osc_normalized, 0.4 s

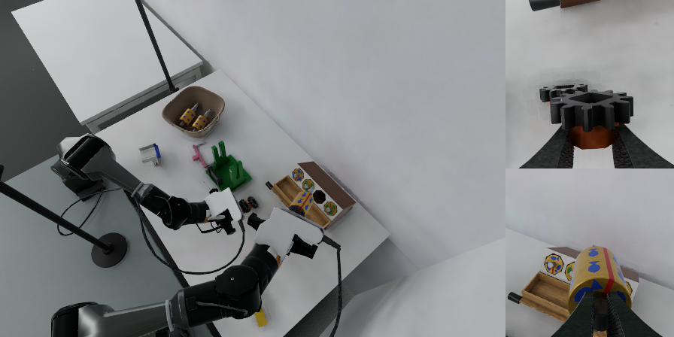R 388 -311 320, 84 32 -44, 38 -92 7, 12. L 346 -141 81, 72 -13 -68, -21 -98 -3, 27. Camera 187 -437 902, 30 41 -86, 80 -60 -1

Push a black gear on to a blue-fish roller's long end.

[-0.027, 0.084, 0.001, 0.046, 0.027, 0.027, 1.00, 0.163, 0.199, 0.300, 0.196, -0.277, -0.718, 0.66]
